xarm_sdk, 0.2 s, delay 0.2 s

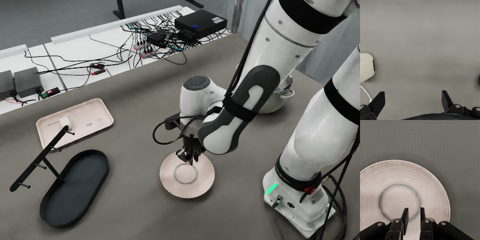R 244 -302 66, -1 0 -100, -1 -100 0, 22. L 515 540 424, -7 5 -100, 0 -100 -5, 89. Camera -130 -4 779, 58 -37 -72, -55 -84 -1
right.set_servo_cartesian([244.4, -301.9, 66.1, 179.8, 0.4, -0.4])
right.set_gripper_position(215)
left.set_servo_cartesian([515.5, 539.5, 424.3, -177.2, 3.8, 0.3])
left.set_gripper_position(849)

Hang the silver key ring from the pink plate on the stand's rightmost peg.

right.set_servo_cartesian([243.1, -306.6, 52.9, 179.7, 0.3, -0.4])
right.set_gripper_position(217)
